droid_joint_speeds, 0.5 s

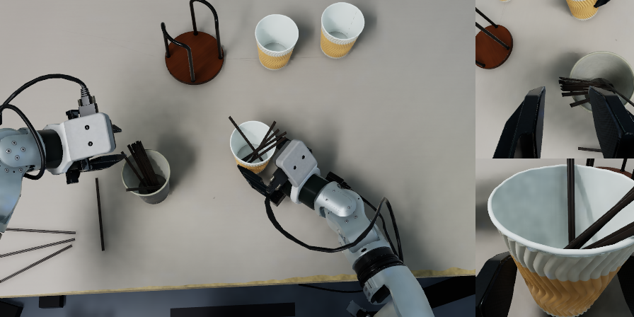R joints -41 -39 46 29 45 -7 26, 379 -44 39, 60 76 -26, 79 -62 0, 62. L joints -70 73 -52 10 -38 15 -60, 348 153 165, 34 -62 -71, -94 -22 -26, 32. Camera 65 -18 939, 32 0 -95, 1 -100 0

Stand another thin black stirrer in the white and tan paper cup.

[0.00, 0.00, 0.00, 0.00, 0.00, 0.00, 0.00, 0.28, 0.08, 0.16, -0.16, 0.04, 0.27, -0.21, -0.23, 0.61]
